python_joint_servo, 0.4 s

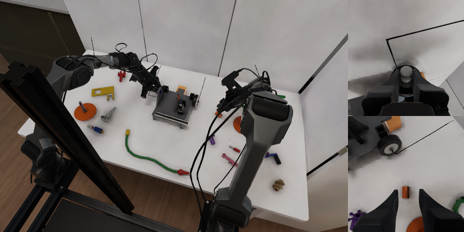R joints -3 118 -78 39 45 -88, 444 -234 81, 25 43 -86, 85 -53 -1, 36. L joints -17 134 -98 -34 42 -76, 478 72 38, 21 -48 -85, 96 -7 28, 20. Camera -159 -195 799, 55 16 -82, 29 -96 0
right.servo_j([-0.060, 2.067, -1.358, 0.686, 0.779, -1.536])
right.gripper.move(0.036)
left.servo_j([-0.294, 2.336, -1.713, -0.593, 0.726, -1.324])
left.gripper.move(0.020)

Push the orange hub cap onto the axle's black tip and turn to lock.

right.servo_j([-0.086, 2.084, -1.296, 0.738, 0.748, -1.633])
left.gripper.move(0.000)
